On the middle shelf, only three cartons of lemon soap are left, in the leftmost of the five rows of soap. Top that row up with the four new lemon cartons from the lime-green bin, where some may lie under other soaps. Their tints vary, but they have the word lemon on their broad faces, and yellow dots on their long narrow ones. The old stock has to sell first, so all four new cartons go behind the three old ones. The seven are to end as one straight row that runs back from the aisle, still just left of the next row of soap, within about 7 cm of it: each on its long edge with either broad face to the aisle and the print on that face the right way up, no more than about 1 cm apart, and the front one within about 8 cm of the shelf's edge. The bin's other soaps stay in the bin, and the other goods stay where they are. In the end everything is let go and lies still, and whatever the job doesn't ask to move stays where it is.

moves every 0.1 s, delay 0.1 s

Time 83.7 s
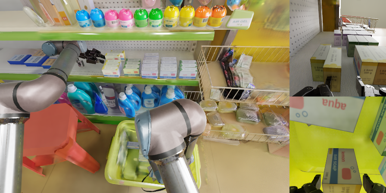C550 R542755306556583494507503600079 L426629442591540495495499400048

L519498496
L517498497
L515498498
L512497499
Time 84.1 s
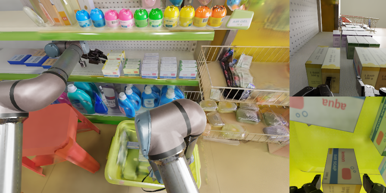C550 R542755306556583494507503600079 L431629441591540495495499400048

L509497499
L502494500501499500500
L495491500501497500500
L488488501501494500500
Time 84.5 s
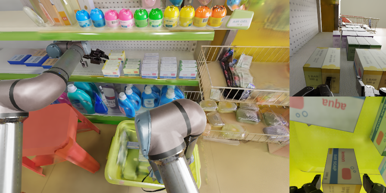C550 R542755306556583494507503600079 L432629441591540495495499400048

L482486501500491500500
L478484502500488500500
L477484502500486500500
L480485502500487500500
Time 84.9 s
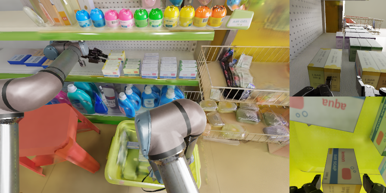C550 R542755306556583494507503600079 L428626442591541502503499400048

L483487501500488500500
L488490500500492500500
L492493500500495500500
L495495500501497500500
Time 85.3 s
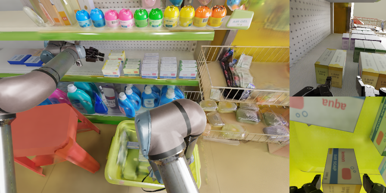C550 R542755306556583494507503600079 L425624442591541511512499401048

L497497500
L498497499
L499497499
L499498499
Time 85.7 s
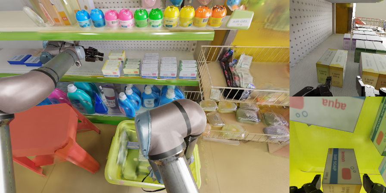C550 R542755306556583494507503600079 L424623442591540512513500401048

hold
hold
hold
hold
